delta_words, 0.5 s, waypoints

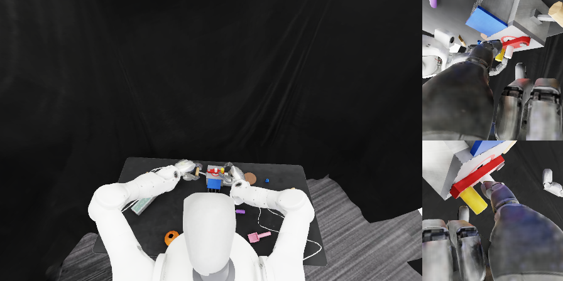R 69 1097 679, -69 50 52, -60 0 -80, 35, tips -35 -72 202, -34 -117 201, -19 -75 100, -1 -79 94, 18 -86 82. L -69 1056 635, 52 84 13, 15 -24 96, 35, tips -45 73 198, -45 118 198, -27 76 99, -7 78 93, 13 87 85. Camera 1209, 0 77 64, 100 0 0

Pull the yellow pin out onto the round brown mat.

R down 1 tipaway 0 close 31t504491496i504511496 L down 1 near 1 tipaway 0 close 1
